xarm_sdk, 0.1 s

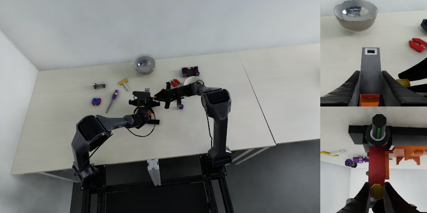R 386 -51 98, 15 86 -49, -99 16 -1, 15. L 384 9 126, 85 -14 -50, -17 -99 0, 26. Camera -156 -33 998, 47 -3 -88, -9 -100 -1
right.set_servo_cartesian([386.0, -50.5, 98.4, -178.5, 60.4, -98.1])
right.set_gripper_position(132)
left.set_servo_cartesian([383.9, 9.1, 125.7, -179.5, -59.8, -10.0])
left.set_gripper_position(220)

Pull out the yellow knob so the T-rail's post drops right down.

right.set_servo_cartesian([386.0, -43.0, 97.6, -178.4, 60.3, -98.1])
right.set_gripper_position(32)
left.set_gripper_position(0)
